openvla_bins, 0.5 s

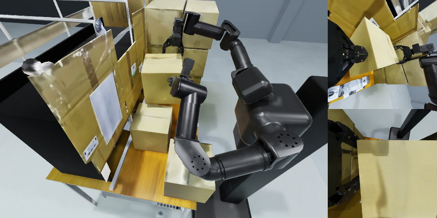R 55 -362 1109, -14 75 65, -99 -11 -8, 103. L 47 -175 902, -20 -30 93, 93 25 28, 0. Camera 1041, 1 -70 -72

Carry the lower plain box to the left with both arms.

118 162 95 111 128 129 255 115 162 96 119 128 128 0
